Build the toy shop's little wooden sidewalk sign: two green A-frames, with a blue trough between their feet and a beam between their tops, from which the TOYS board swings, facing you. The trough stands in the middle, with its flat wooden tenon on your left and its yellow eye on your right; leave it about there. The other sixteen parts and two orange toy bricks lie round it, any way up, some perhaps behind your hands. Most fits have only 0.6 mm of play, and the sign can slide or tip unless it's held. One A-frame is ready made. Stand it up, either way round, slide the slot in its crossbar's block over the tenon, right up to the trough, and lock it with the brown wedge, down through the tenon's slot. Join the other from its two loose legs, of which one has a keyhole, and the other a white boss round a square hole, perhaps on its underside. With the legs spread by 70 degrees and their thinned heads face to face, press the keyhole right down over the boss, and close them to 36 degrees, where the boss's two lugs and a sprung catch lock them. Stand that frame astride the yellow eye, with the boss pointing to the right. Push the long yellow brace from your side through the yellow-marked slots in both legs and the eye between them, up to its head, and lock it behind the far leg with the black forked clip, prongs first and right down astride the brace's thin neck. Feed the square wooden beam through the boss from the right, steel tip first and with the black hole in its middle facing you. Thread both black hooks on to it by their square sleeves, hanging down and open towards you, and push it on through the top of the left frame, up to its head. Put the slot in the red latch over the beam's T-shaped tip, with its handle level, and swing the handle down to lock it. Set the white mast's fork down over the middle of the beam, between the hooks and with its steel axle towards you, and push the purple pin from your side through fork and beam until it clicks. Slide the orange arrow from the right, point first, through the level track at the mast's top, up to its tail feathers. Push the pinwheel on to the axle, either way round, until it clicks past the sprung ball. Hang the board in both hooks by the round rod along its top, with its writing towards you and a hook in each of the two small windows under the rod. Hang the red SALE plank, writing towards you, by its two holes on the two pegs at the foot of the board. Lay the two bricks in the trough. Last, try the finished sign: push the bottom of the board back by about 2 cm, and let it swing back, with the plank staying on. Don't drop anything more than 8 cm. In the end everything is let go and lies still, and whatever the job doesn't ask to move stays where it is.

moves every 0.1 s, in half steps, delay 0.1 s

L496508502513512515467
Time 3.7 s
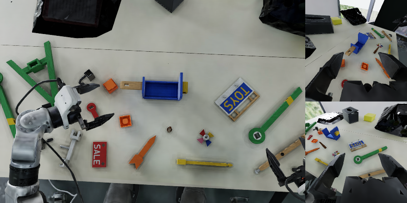C577 R577676260469543585594502533082e571667181 L470677287585535540547488413081e429669223

L494518503527524530467
L494528499534534541480
L495534492534538545500
L499538486530542546500
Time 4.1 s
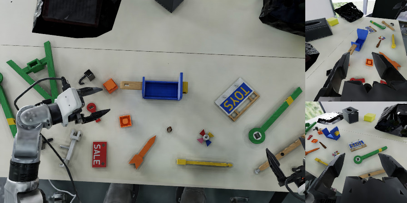C577 R577676260469543585594502533082e571667181 L470679287583543535535507407050e429668225

L500540482528546544500
L506542479524548542500
L512544477522550542500
L518542476520552540500e502478528
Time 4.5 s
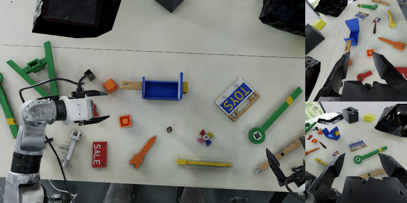C577 R577676260469543585594502533082e571667181 L471685284578559521504529404050e429666229

L520542476517554539500e505476532
L522542476515554539500
L526542478513554537500
L525536482513554539500
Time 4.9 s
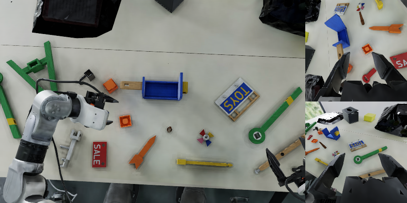C577 R577676260469543585594502533082e571667181 L475691281567574505467536413050e431663234

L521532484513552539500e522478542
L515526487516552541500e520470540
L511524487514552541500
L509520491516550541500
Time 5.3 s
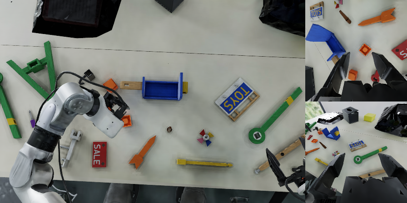C577 R577676260469543585594502533082e571667181 L479695279548587495433533433050e435660242

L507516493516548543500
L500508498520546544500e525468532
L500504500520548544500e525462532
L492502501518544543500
